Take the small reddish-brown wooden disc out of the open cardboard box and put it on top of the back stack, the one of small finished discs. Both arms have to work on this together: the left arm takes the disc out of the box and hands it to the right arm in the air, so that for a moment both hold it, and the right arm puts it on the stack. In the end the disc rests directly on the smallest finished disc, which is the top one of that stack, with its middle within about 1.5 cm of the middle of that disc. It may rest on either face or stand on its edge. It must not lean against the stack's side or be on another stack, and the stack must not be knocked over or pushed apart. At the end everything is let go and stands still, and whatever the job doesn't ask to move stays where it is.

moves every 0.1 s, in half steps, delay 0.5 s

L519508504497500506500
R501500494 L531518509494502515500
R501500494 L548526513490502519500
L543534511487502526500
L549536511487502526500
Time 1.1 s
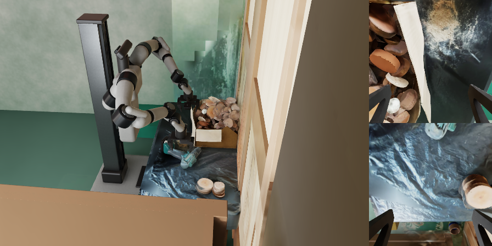C534 R491774591501600500599499489090e432688543 L503774686502600504400502507089e453686742

L527526505492502517500
L520524500490502517493
L526526499488504521493
L535526508492500517500
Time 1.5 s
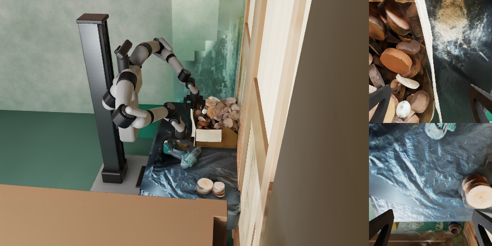C534 R491774591501600500599499489090e432688543 L513776689496600499400496509089e456689741

L522522502494502515500
L514520497493504513500
L510514501495502509500
L504512504497500508500
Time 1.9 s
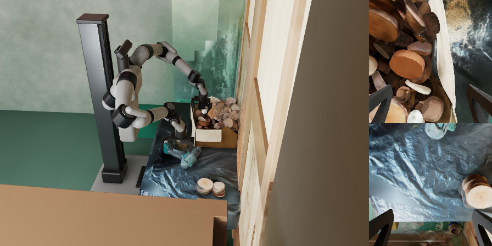C534 R491774591501600500599499489090e432688543 L522780691484598492402485511084e461694739

L504512502497502508500e513504487
L504512502497502506500e513502487
L502508498497502506500
L504504496497502506500
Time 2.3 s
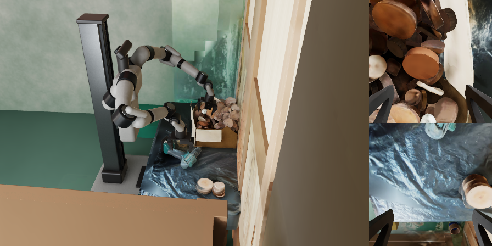C534 R491774591501600500599499489090e432688543 L529783692476596488403478512082e466699736

L504506498497500506500
L504508500499500506500
L500506500
L496504498
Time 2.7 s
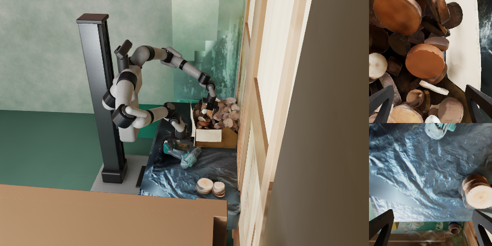C534 R491774591501600500599499489090e432688543 L531786693473595487404474513082e468701734

L494504499
L494504501
L494504501
L494504501
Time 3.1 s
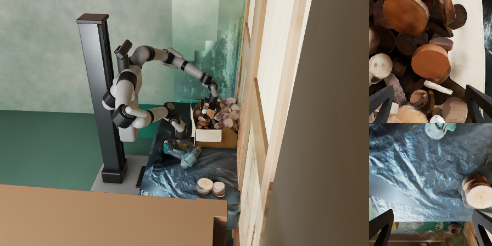C534 R491774591501600500599499489090e432688543 L533786693471595485405473513082e469702732

L496504500
hold
Le502492498
Le502492498
hold
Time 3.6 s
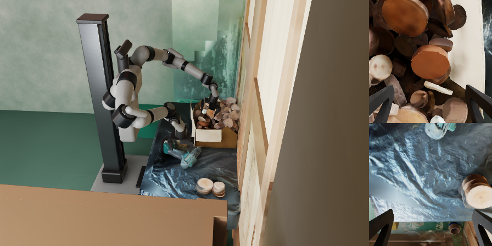C534 R491774591501600500599499489090e432688543 L533786693470594485405472514082e470702732

L506494495
L504496496
hold
hold
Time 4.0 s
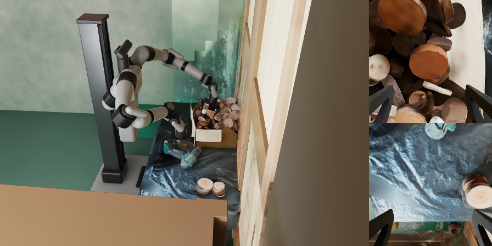C534 R491774591501600500599499489090e432688543 L532787694469594486405471514082e470702732

hold
hold
hold
hold
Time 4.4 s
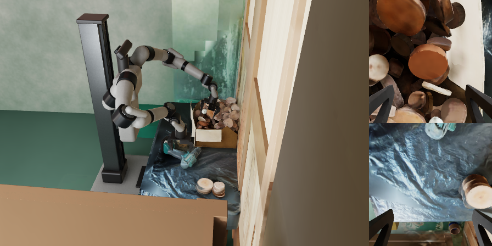C534 R491774591501600500599499489090e432688543 L532786693469594486405471514082e470701732

L492526497498502502500
L487546493
L483554494500502502500
L486540498
L492530499
L494528501
L492526501
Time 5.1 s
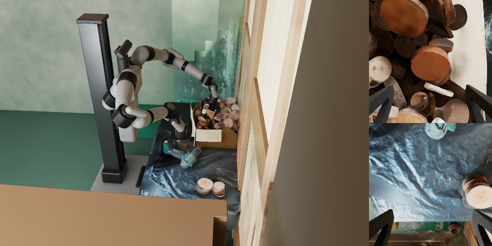C534 R491774591501600500599499489090e432688543 L532788692470594485405472514082e470702731

L488526503
L490522505
L494518505
L496516504
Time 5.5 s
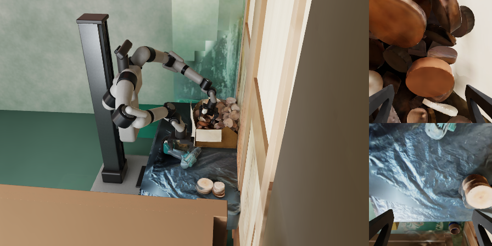C534 R491774591501600500599499489090e432688543 L530795691469594484405471515082e471706731

L494516505
L494516505
L494516505
L496512504500502500494
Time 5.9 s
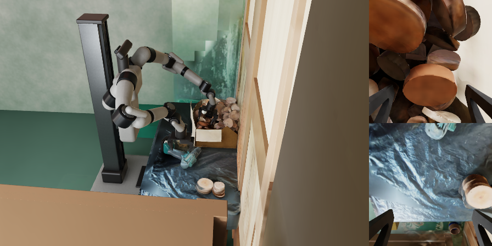C534 R491774591501600500599499489090e432688543 L529798690469594484405471515082e471708730

L496508504500502500494
L499506506502500500488e504494496
L499504506502500500488e504494496
L498502502502500502488
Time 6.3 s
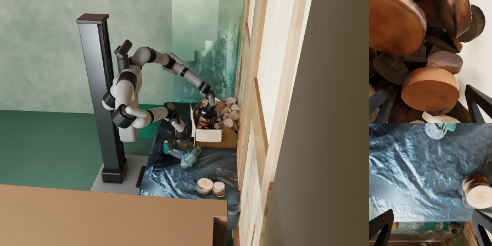C534 R491774591501600500599499489090e432688543 L528801690469594484405471515082e471709730

L506496499500500500488
L500500500500500500488
L500498500500500500488
L500500502500500500494
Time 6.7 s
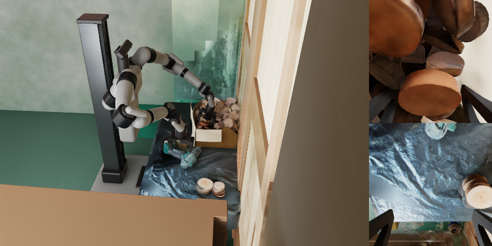C534 R491774591501600500599499489090e432688543 L526803691468594485406470516065e471709730

L500500502502500500494
L500500500500500500494
L500498500500500500504
hold
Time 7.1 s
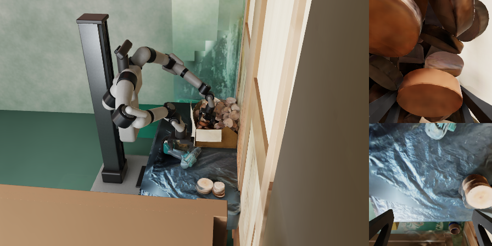C534 R491774591501600500599499489090e432688543 L527803691468594485406470516062e471709730

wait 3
R502498504504496496500 L502490502
R507496507505494493500 L504480502496498500500
R517490512512488485500 L508456503492496501500
R528486517518482476500 L512434503490496501500
R526486515520480476500e468464503 L515426492484494500500
R522488516522480476500e472464505 L506432483480492502500
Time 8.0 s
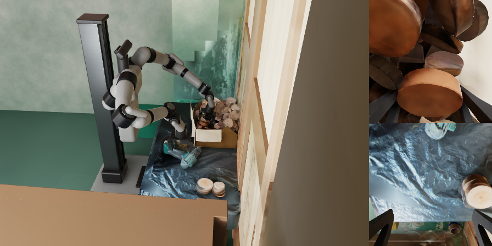C534 R491774591501600500599499489090e431687543 L527802691468594485406470516062e471708730

R525482511520482476500 L494448464477490507500
R527484511518484476500 L490456449473488507500
R517492506510490485500 L494472462480492504500
R517492506512490485500 L496474466480490504500
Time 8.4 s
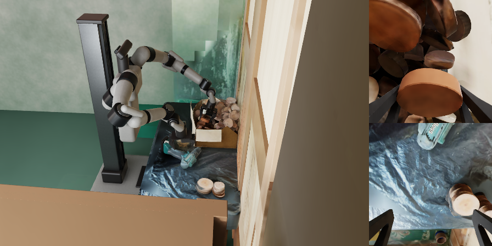C534 R494773594512599510599488499090e427685542 L529793690468593479406471515062e470705731

R525486511516484478500 L493470454474486505500
R523490504510488483500e499490506 L494476464480488504500
R521490506510488483500e503492506 L494480460480490504500
R526482519518482476500 L495478450474486505500
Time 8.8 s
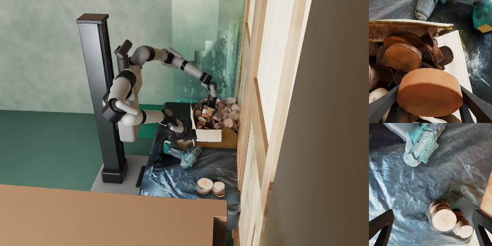C534 R498770598524594526596473509090e422680542 L529782681468587462405471515062e468701733

R520484522514486482500 L494484462480490504500
R521492510512486483500 L492492463480490504500
R526486517518480476500 L494490446472486505500
R530484519519480474495 L491488431467484508500
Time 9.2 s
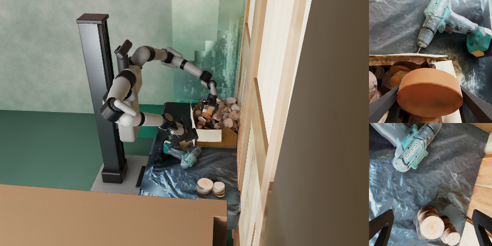C534 R501769598531588536591462514090e421679542 L529776672469579447405471513062e468702734

R527484523519480474495 L493488430467486508500
R529484525521478474500 L492486426466486506500
R527486525521478474500 L492484424464486506500
R527486525521478474500 L490484425464486506500
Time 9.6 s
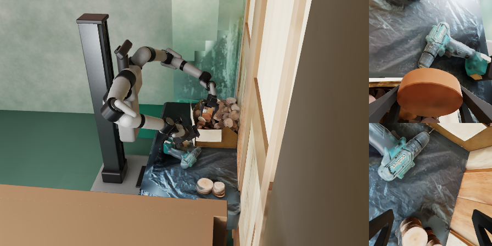C534 R506765602539577551582445519090e422680542 L528771661472566431405471510062e467705735

R525484527522476476500 L492486426466486506500
R525484524520478476500 L492484428466488506500
R521486524518482478500 L493484436470488505500
R514490521514486484500 L495488454478490504500
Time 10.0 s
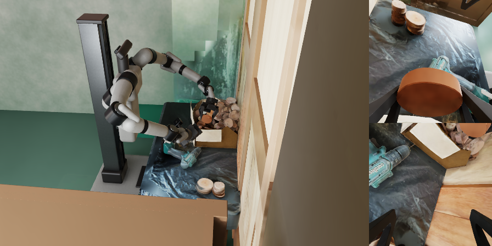C534 R511762605543561567567429521085e426685542 L527767647478547415405469507062e466711734

R514492517513488487500 L496490462482492504500
R513490513511490487500 L499490468484492502500
R511492513511492489500 L495492470484494502500
R507492513509492491500 L495494476486496503500
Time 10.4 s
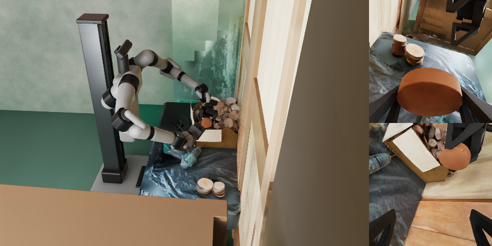C534 R516759609541544580551417520085e432692542 L526764634485527405406468506062e466719732

R509494511507494493500 L500496482490496503500
R507494509505494493500 L502494486492496501500
R505494508504496496500 L501496492494496501500
R505494506504496496500e498524496 L501498492494496503500
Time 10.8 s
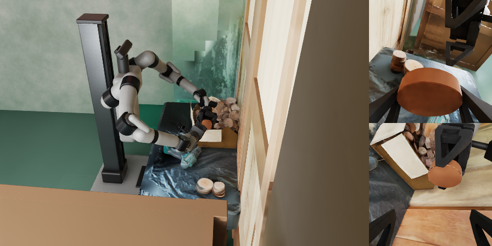C534 R518758610539537585544412518085e435697542 L526763628489518402406467505062e466724731

R507492507505496493500e498530496 L501500490494496503500
R499500510506494495500 L501496488492496501500
R495504509504494498500 L501496490492496501500
R505496506 L501500494496496502500
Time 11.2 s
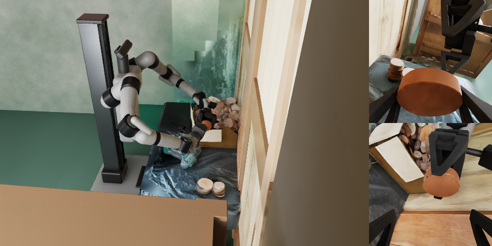C534 R519758612537532587540410516085e437700543 L525762624490512401406467506062e465727729

R506492503
R502494504e498512498
R502494504e498512498
R499498506
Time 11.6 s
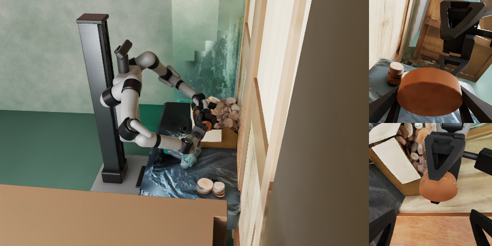C534 R519757612536529589538409515085e436704542 L525761622491509401406467505062e465728728

R498502502
hold
hold
hold
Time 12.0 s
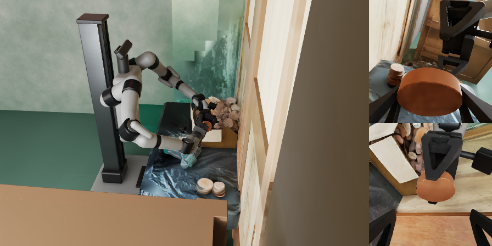C534 R520756612536528589536408514085e437705542 L526761622492508401406466505062e465729728

hold
hold
hold
hold
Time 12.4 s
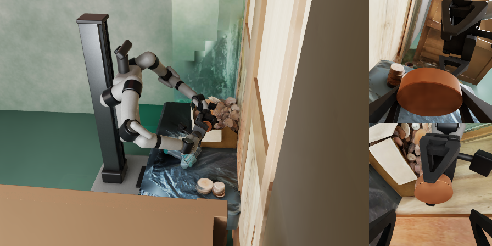C534 R520756613536527589536408514085e436705542 L526761622493508401406466504062e465729728

hold
R511504523502500500494
R520508540502500500494
R525508548
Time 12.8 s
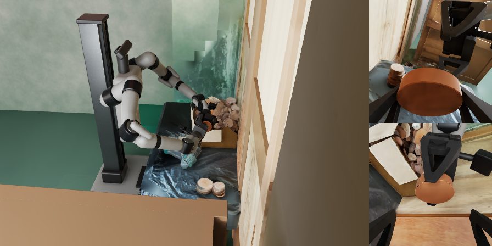C534 R520756612536527589536408514085e437706542 L526761622493508401406466504062e465729728

R519508528502502500500
R516508522
R514510521e505526506
R512508521e503526506
R508506519
R506504519
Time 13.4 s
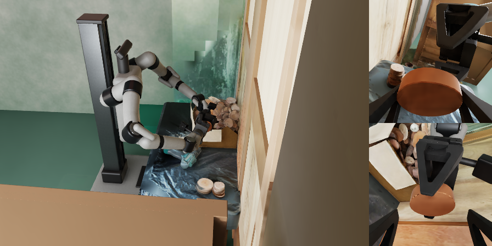C534 R522757619535526590535407513078e439710544 L526761622493508401406466504062e465729728

R508502515
R505502513
R507504511
R507506511
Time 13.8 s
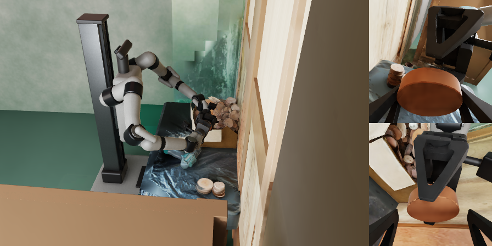C534 R525759623535526590536408513078e441714545 L526761622493508401406466504062e465729728

R505504512
R505504506500502500494
R502504502500502500494
R502504502500502500488
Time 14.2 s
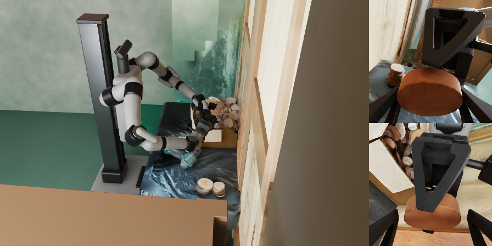C534 R526759625535526590535407513078e442715546 L526761622493508401406466504062e465729728

R502502502500502500488
R502502502502502500488
R502502502502502500488
R500502502500500502494
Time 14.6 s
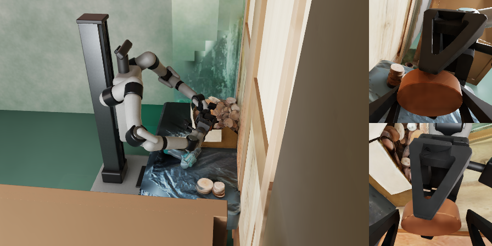C534 R526759627535526590535407513074e442716547 L526761622493508401406466504062e465729728

R500500502500500502488
R502498502502500500494
R502498500500500500494
R500500502500500500494
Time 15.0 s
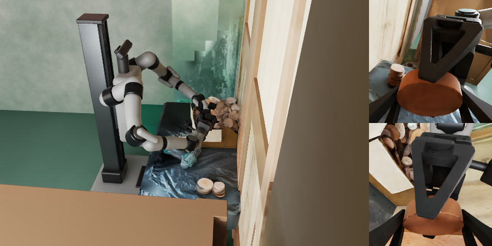C534 R526760627536526590535407513061e442716547 L526761622493508401406466504062e465729728

R500498500500500500504
hold
hold
L498500500500500500518
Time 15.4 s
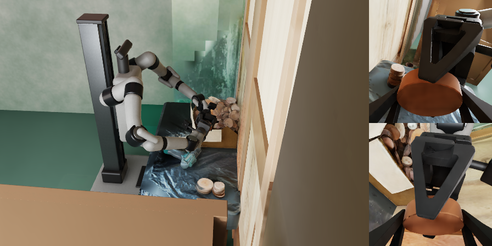C534 R526760627536526590535407513061e442716547 L526761622493508401406466504062e465729728

L500500500500500500518
L500500500500500500513
L502502502
L502502502
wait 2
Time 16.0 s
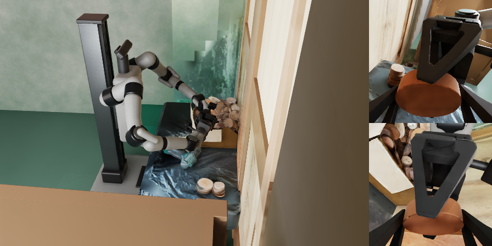C534 R527760627536526590535407513061e442716547 L525761622493507401406466504077e465729728

R499498488498500500500 L502500516
R499498474496500498500 L501498530
R503508453484498498500 L504496556
R505516437474494497500 L508496574
R509508453477496496500 L506500552
R511512455475496495500 L502502534
R511524449465494496500 L499498530
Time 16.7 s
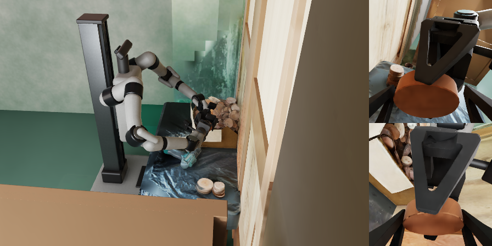C534 R526760626536527590536408513061e442715546 L526761623493507401406466504079e464728730

R517528432459494494500 L499498524
R519524430459492492500 L501498514
R517526430459492494500
R515526434459494494500
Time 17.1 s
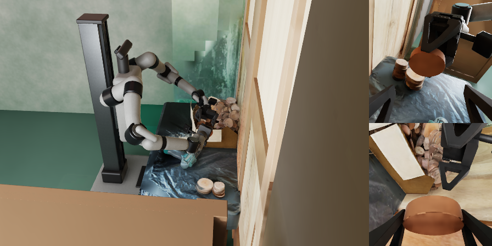C534 R527763618534537586535410525061e442712545 L527760633493508401406466504079e462725734

R517524436461494494500
R517524436461492494500
R519526434459492494500
R518524440461492494500
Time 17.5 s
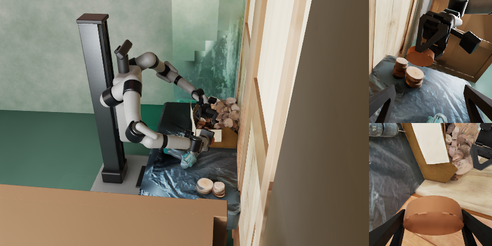C534 R529771604531560573530421553061e443708545 L527760636493508401406466504079e461724735

R518522440461492494500
R517522436461492494500
R519522436461492494500
R519524436461494496500
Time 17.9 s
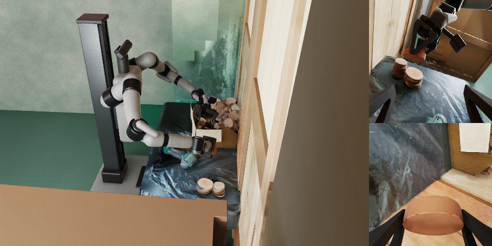C534 R531776593530576558526435571061e444706545 L527760636493507401406466504079e461724735

R518522440461494496500
R516520446463492496500
R512512463475494497500
R509512469480496498500
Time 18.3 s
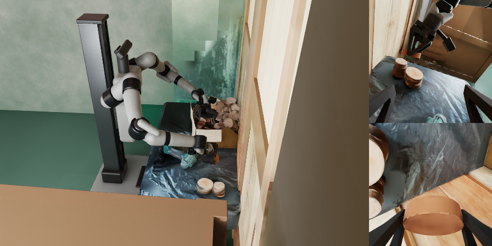C534 R534783579530589535519459589061e446706547 L527760636493507401406466504079e461724735

R507512467480496498500
R507510469482496498500
R505510475486498500500
R504508479486498500500
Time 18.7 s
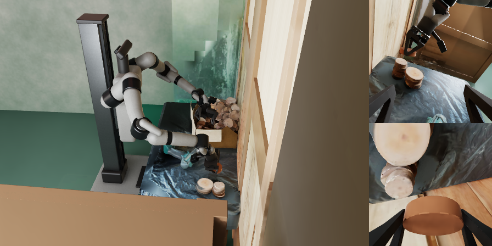C534 R537787569532593517515478596061e448707548 L527760636493507401406466504079e461724735

R502506486490498499500
R503506490492498499500
R503506490492498499500
R503508488490498499500
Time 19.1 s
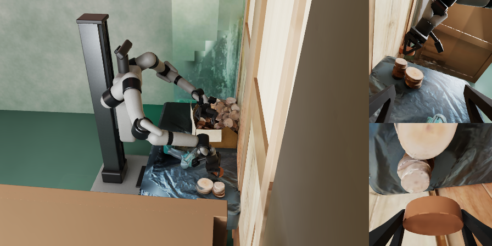C534 R539789563533594506513489599061e449707548 L527760636493507401406466504079e461724735

R500510484490498501500
R500508486492498501500
R499506492494498501500
R500504496
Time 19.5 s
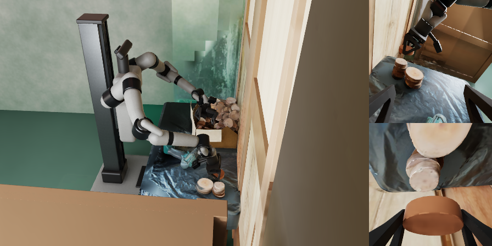C534 R539790562534594502512494599061e449708549 L527760636493507401406466504079e461724735

hold
hold
hold
hold
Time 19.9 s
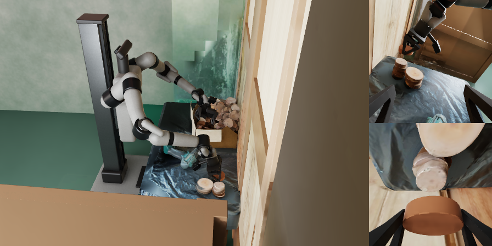C534 R540791559534594498512498599061e450708549 L527760636493507401406466504079e461724735

hold
hold
hold
R508520501
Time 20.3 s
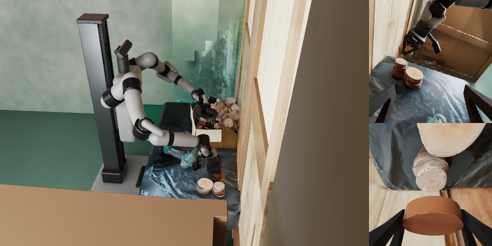C534 R540791559534594498511498599061e450708549 L527760636493507401406466504079e461724735

R514536502
R513536509
R507532511
R506524503
R508518499
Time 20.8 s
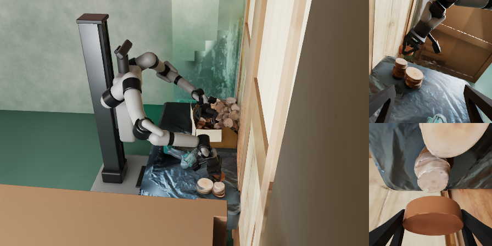C534 R540792559534594496511500599061e450709549 L527760636493507401406466504079e461724735

R508514499
R508510499
R506508499
R506504499
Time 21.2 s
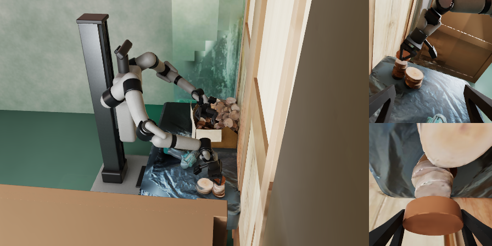C534 R541799559532595495510502600061e453712552 L527760636493507401406466504079e461724735

R506504499
R508506499
R508508499
R506504499
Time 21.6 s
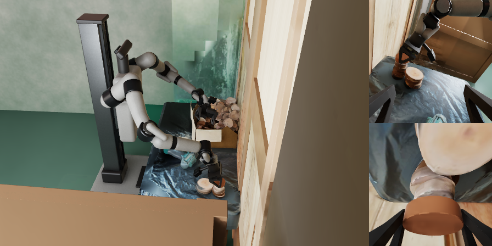C534 R541803559532595495510501600061e454714553 L527760636493507401406466504079e461724735

R506500499
R504500500
R504500500
R504498500
